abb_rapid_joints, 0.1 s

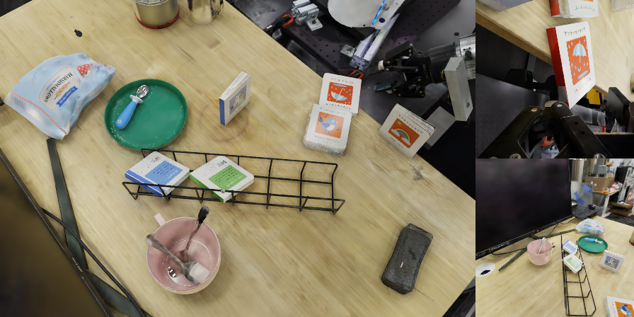R joints 30 23 49 -151 -55 102 -76, 168 193 51, 53 -65 -55, 16 -55 82, 45. Camera 774 402 757, -30 -34 -89, -75 66 0
MoveAbsJ [30.3,23.1,48.6,-150.9,-54.9,102.3,-76.0], vmax, fine, tool0;
g_MoveTo 45.4;

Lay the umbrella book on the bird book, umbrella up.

MoveAbsJ [35.1,29.3,45.9,-148.7,-58.9,98.4,-75.1], vmax, fine, tool0;
g_MoveTo 45.1;
